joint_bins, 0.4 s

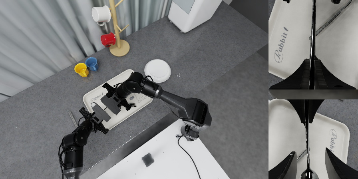R joints 34 104 -107 23 67 -80, 356 5 152, 19 55 -81, 90 23 37, 37. L joints -25 90 -75 -24 47 67, 348 83 106, 41 -41 -82, -91 -25 -33, 8. Camera 155 -4 760, 29 -20 -93, -56 -83 0

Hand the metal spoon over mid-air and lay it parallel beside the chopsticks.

126 115 154 124 115 160 97 147 112 155 136 113 88 0
